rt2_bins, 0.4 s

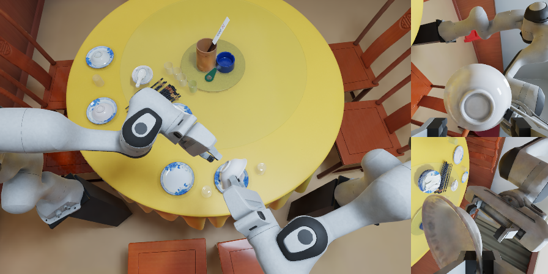R -51 -78 538, 90 42 -13, -9 46 89, 5. L 20 -18 524, -54 -76 -35, -21 -28 94, 58. Camera -225 -5 1264, 39 2 -92, 1 -100 -1

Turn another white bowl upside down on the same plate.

0 128 128 128 128 128 128 255 128 128 128 128 128 128 61
